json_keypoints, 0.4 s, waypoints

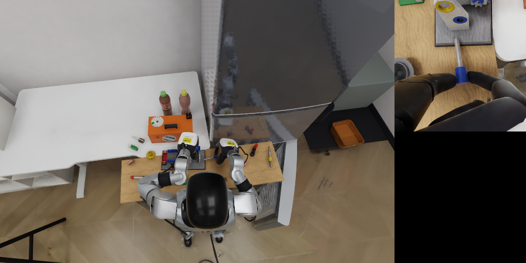R 295 -83 51, -9 47 -88, 99 -3 -11, 16, tips -19 109 183, -18 137 194, -18 101 111, -38 101 107, -57 105 101. L 322 21 98, 11 -37 -92, 99 -5 14, 28, tips 10 101 189, 12 144 195, 12 102 112, 31 108 109, 50 113 101. Camera -112 24 1120, 46 -1 -89, -3 -100 -1
{"right": {"points": [305.5, -138.6, 156.5, 277.1, -82.0, 53.0, 313.1, -83.0, 48.9], "thumb": [-19.0, 108.8, 182.9], "index": [-18.4, 137.2, 193.6], "middle": [-18.4, 100.5, 111.1], "ring": [-37.5, 101.2, 107.2], "little": [-56.8, 105.5, 101.3]}, "left": {"points": [309.5, 65.1, 208.8, 346.2, 19.3, 101.4, 298.4, 21.8, 94.9], "thumb": [9.8, 101.3, 189.2], "index": [11.6, 144.3, 195.4], "middle": [12.3, 102.0, 112.1], "ring": [31.4, 108.0, 109.2], "little": [49.6, 113.1, 101.0]}}

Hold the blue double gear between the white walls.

{"right": {"points": [303.7, -135.4, 154.3, 282.5, -80.0, 49.6, 302.4, -80.5, 47.2], "thumb": [-18.9, 108.6, 183.1], "index": [-18.3, 136.7, 193.3], "ring": [-37.6, 101.2, 107.3]}, "left": {"points": [309.5, 65.0, 208.6, 332.0, 19.9, 99.2, 312.2, 21.0, 96.5], "thumb": [9.8, 100.7, 189.5], "index": [11.6, 144.1, 195.3]}}
